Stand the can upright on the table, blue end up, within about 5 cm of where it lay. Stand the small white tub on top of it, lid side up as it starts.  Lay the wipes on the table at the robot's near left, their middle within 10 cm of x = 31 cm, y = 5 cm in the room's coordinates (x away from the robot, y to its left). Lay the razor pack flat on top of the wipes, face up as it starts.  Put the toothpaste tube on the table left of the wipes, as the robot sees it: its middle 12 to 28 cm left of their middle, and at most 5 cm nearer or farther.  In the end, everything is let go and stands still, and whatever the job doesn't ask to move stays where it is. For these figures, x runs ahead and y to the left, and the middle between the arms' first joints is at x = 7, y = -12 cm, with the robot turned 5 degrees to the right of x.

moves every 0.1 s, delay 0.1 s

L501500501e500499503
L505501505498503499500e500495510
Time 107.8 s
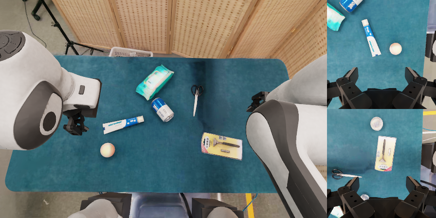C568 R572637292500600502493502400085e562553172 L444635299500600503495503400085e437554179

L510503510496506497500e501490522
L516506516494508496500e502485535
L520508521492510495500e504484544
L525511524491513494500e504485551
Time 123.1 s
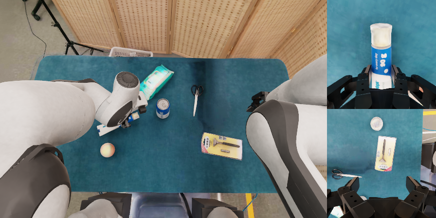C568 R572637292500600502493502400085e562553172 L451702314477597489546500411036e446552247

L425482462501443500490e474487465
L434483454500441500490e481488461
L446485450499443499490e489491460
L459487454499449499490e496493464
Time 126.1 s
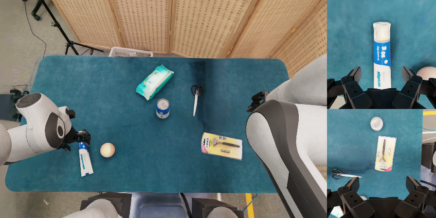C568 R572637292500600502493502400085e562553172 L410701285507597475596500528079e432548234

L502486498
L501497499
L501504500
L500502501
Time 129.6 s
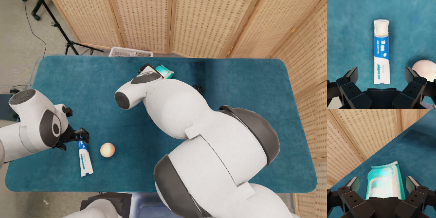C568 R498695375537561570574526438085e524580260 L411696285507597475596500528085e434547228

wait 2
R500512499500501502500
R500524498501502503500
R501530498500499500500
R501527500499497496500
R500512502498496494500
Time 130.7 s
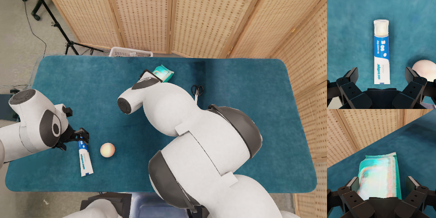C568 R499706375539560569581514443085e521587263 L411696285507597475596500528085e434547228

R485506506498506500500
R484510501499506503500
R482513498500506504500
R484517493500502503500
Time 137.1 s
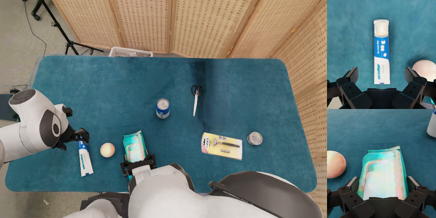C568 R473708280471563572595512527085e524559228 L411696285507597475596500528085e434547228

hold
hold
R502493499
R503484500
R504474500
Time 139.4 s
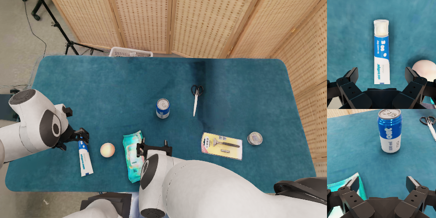C568 R497699294503567574598512486085e539552228 L411696285507597475596500528085e434547228

R569503519493532500500e518497509
R570502513492534501500e519497507
R570502507492535502500e520497505
R567502500491535504500e520497504
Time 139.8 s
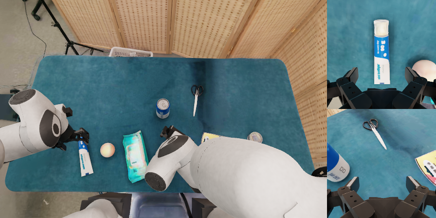C568 R528700301535574557578510439085e547551232 L411696285507597475596500528085e434547228

R564503495492534505500e520497502
R558502491493533506500e519497500
R553502488493532506500e518498500
R546502486494530507500e517498498
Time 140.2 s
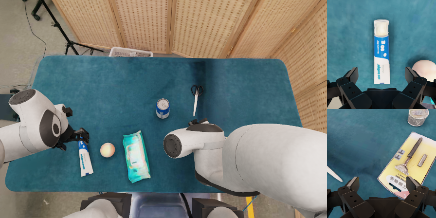C568 R555701299551582525536506407085e555550233 L411696285507597475596500528085e434547228

R540501487496527507500e515498497
R532501486497524507500e512498496
R526500488497521507500e510498496
R520500491498516505500e508499497
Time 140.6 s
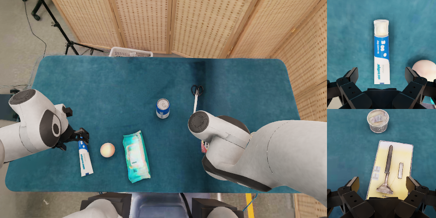C568 R571702293548588500496502400085e561549232 L411696285507597475596500528085e434547228

R514500493499512504500e506499498
R506501496500507502500e503500499
Re501500499
hold
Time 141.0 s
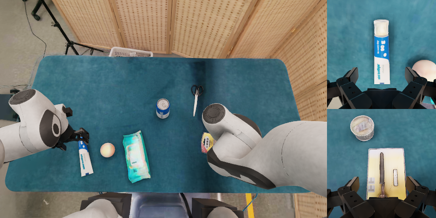C568 R577702290543590491481500402085e563549232 L411696285507597475596500528085e434547228

hold
hold
hold
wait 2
R501504500500500500460
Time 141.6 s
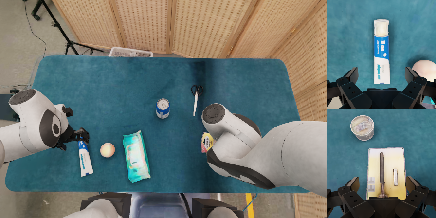C568 R577702290543590491480500402085e563549232 L411696285507597475596500528085e434547228

R501509500500499500460
R500512501500499500460
R500512501500500500460
R501510501500500500467
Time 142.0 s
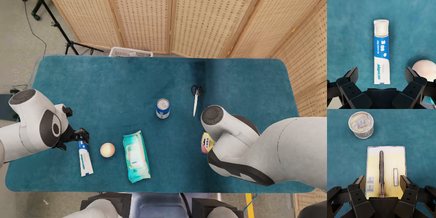C568 R577705290543590491481500402059e564550235 L411696285507597475596500528085e434547228

R501511501500500501476
R500511501501500501485
R501511501501500500494
R501508501
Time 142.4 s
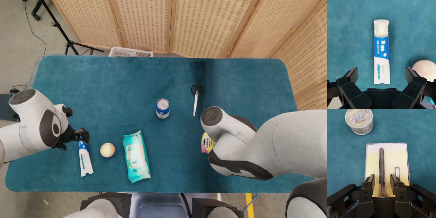C568 R577709290543590491481500402030e564552240 L411696285507597475596500528085e434547228

R500505501
R500502502500499500470
R500501500500499500470
R500501500500500500473
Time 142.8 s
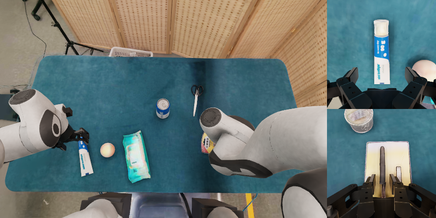C568 R577711291543590492481500402022e564553242 L411696285507597475596500528085e434547228

R500501500500500500483
R500500500500500500488
R500500500500500500488
R500492500500500500488
R500483500
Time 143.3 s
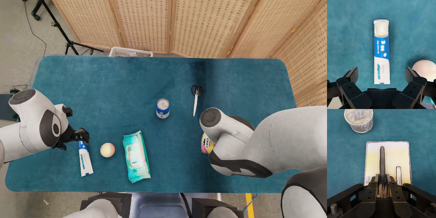C568 R577711291543590491481500402012e564553241 L411696285507597475596500528085e434547228

R500466499
R499457498
R499451498
R499450498
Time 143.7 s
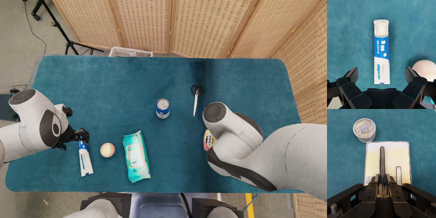C568 R577697291543590492481500402012e564548226 L411696285507597475596500528085e434547228

R499450497
R499450497
R499456498
R499462499
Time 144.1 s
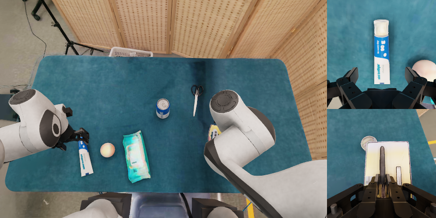C568 R577676291544590492481500402012e564545205 L411696285507597475596500528085e434547228

R499481499
R499495499
R499504499
R499502500
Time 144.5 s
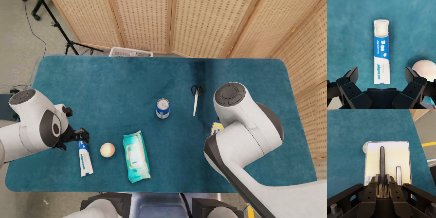C568 R577668290544590491481500402012e565546197 L411696285507597475596500528085e434547228

hold
hold
R495500504500496500490e501500501
R480502515501486500490e502499506
R458505528502472500490e502499514
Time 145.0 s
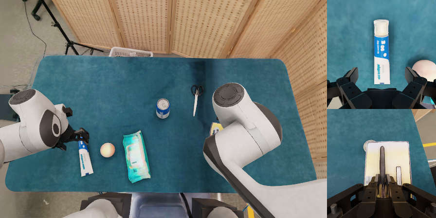C568 R575669292544590494487500401012e565546198 L411696285507597475596500528085e434547228

R435508535502460500490e500498522
R414510532501451499490e496499527
R395511522501445499490e491500528
R380514505501441499490e486501528
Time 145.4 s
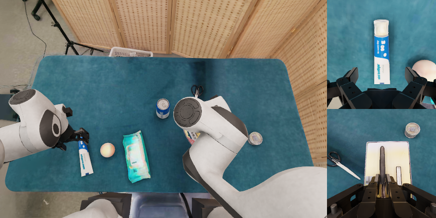C568 R543672305538589524551501414012e563545206 L411696285507597475596500528085e434547228

R376515485500440500490e482502525
R382515466499443500490e479503521
R397514452499448500490e478504516
R417513447499456500490e479504511
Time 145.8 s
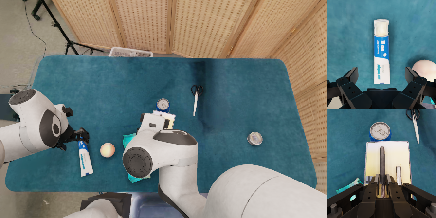C568 R491678295506589544599500486012e556546215 L411696285507597475596500528085e434547228

R442511453499467500490e483503507
R468506473500481500490e490502505
R489502492500493500490e496501503
hold
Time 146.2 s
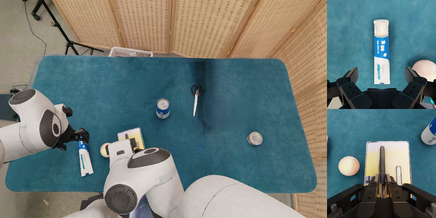C568 R470681278488590542596500527012e550547218 L411696285507597475596500528085e434547228

hold
hold
hold
hold
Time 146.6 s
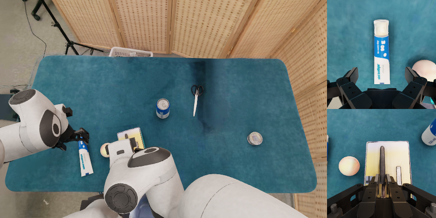C568 R470681278488590542596500528012e549547218 L411696285507597475596500528085e434547228

hold
R500513501
R500527500
R500537501
R499534502
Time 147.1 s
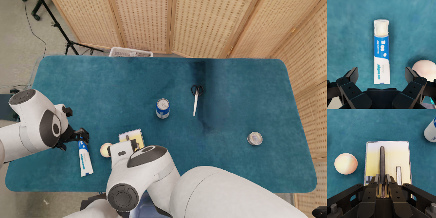C568 R470689278488590541596500528012e545549222 L411696285507597475596500528085e434547228

R498527503
R498524501
R499515500
R499506501
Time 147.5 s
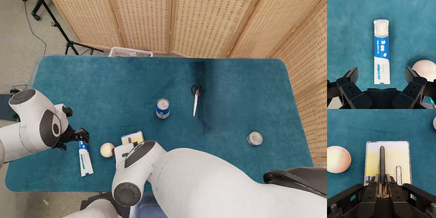C568 R470701278488590541596500528012e536554230 L411696285507597475596500528085e434547228

R500500500501500500516
R500501500500500500516
R500500500500500500516
R500500500500501500508
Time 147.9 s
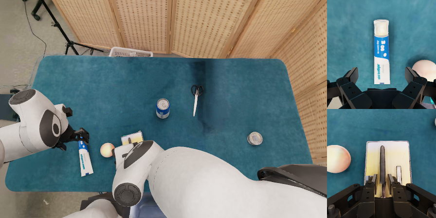C568 R470701278488590542596500528024e535555231 L411696285507597475596500528085e434547228

R500491500500500500540
R500484500500500500540
R501470500501500500540
R502464499500500500539
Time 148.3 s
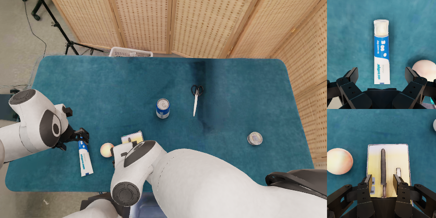C568 R469697279488590542596500528044e538553228 L411696285507597475596500528085e434547228

R503457499500500500530
R503456498500500499521
R503461498500501499513
R502467497
